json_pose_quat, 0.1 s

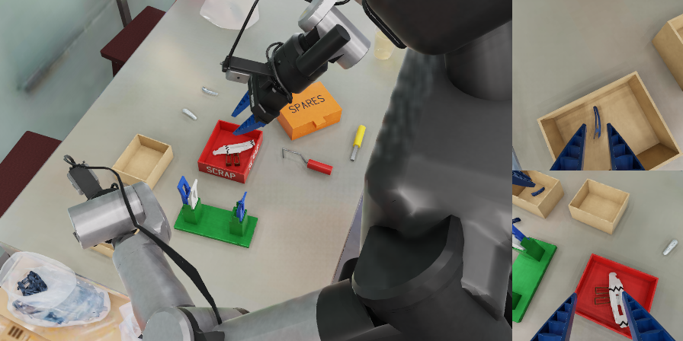R 374 -194 145, 55 30 -78, 46 -89 -2, 46. L 545 79 49, 48 -25 -84, -45 -89 0, 20. Camera 85 414 937, 22 -53 -82, -92 -38 0
{"right": {"position": [0.374, -0.194, 0.145], "rotation": [0.089, -0.916, -0.221, -0.321], "gripper": 0.046}, "left": {"position": [0.545, 0.079, 0.049], "rotation": [0.068, 0.933, -0.223, 0.275], "gripper": 0.020}}

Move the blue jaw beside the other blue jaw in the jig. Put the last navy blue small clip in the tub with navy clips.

{"right": {"position": [0.380, -0.169, 0.156], "rotation": [0.081, -0.930, -0.201, -0.298], "gripper": 0.045}, "left": {"position": [0.543, 0.080, 0.075], "rotation": [0.067, 0.932, -0.225, 0.278], "gripper": 0.021}}
